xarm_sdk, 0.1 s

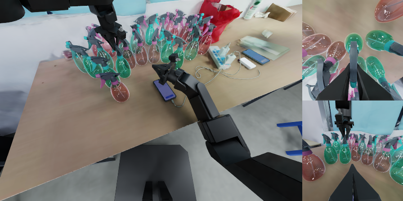R 600 9 132, 59 81 3, 81 -59 0, 0. L 700 208 173, 1 1 -100, -74 68 0, 14. Base. Camera 219 26 451, 50 0 -86, -1 -100 0
right.set_servo_cartesian([600.1, 8.9, 132.4, 5.6, -88.1, -131.8])
right.set_gripper_position(0)
left.set_servo_cartesian([700.4, 208.3, 172.7, 180.0, 0.9, -132.5])
left.set_gripper_position(122)
base.move(0.0, 0.0, 0.0)

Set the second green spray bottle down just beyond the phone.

left.set_servo_cartesian([700.0, 211.2, 174.2, 180.4, 0.4, -132.2])
left.set_gripper_position(140)
